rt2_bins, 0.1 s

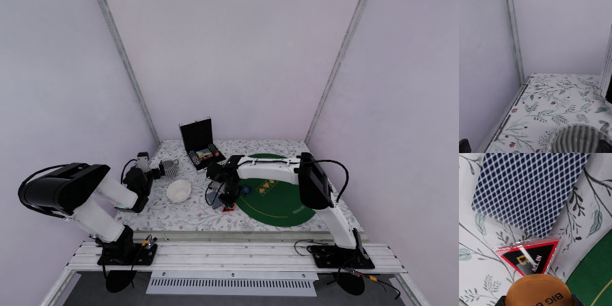R 193 10 51, 3 4 -100, 86 -50 1, 48. L 362 423 140, 97 24 -3, 24 -97 -9, 95. Camera -162 2 651, 77 2 -64, 1 -100 -1

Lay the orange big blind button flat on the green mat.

0 128 128 128 128 128 128 158 128 128 128 128 128 128 0
